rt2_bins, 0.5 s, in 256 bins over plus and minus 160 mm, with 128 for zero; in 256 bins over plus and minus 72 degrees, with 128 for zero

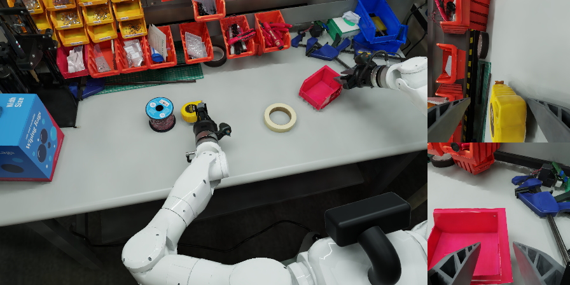R 651 -348 84, 70 32 -64, 42 -91 0, 39. L 655 166 48, 92 -14 -37, -38 -6 -92, 68. Camera -74 314 1072, 50 -13 -85, -26 -96 -1

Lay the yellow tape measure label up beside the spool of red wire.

0 106 118 160 128 128 128 130 92 134 161 128 128 128 41
